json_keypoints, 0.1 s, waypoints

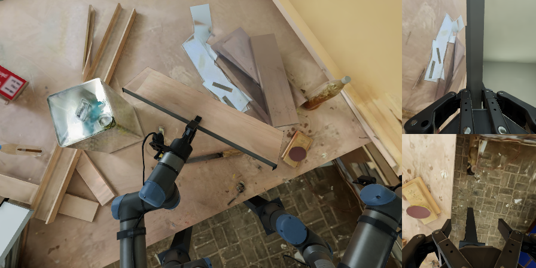R 42 -667 253, 0 -1 -100, -99 -13 0, 88. L 596 -92 452, 59 -72 -37, 24 -28 93, 20. Camera 439 -38 1083, 17 -7 -98, -40 -92 0
{"right": {"points": [41.6, -665.7, 373.3, 95.1, -659.8, 253.3, -11.6, -673.4, 253.3]}, "left": {"points": [525.0, -5.6, 496.3, 600.8, -97.2, 470.7, 591.4, -86.0, 433.8]}}

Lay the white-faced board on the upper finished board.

{"right": {"points": [42.0, -666.7, 373.4, 95.0, -659.7, 253.3, -11.6, -673.9, 253.6]}, "left": {"points": [526.8, -104.6, 452.1, 603.2, -190.6, 416.4, 598.1, -185.0, 397.8]}}
